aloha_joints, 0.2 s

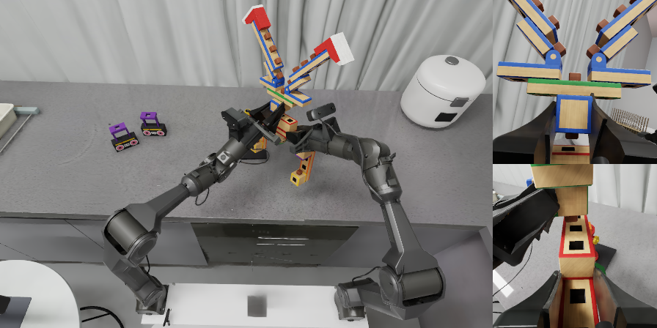R joints 11 76 -84 38 51 -30, 351 -109 279, 63 62 -48, 61 -77 -19, 31. L joints -39 94 -76 11 -37 -23, 390 -55 332, 65 -67 36, -75 -63 19, 31. Camera -145 11 870, 55 1 -83, 3 -100 0
[-0.687, 1.648, -1.320, 0.185, -0.650, -0.402, 0.31, 0.196, 1.331, -1.473, 0.667, 0.894, -0.521, 0.31]

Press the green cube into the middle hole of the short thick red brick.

[-0.689, 1.651, -1.307, 0.186, -0.643, -0.400, 0.00, 0.196, 1.331, -1.473, 0.667, 0.894, -0.521, 0.00]
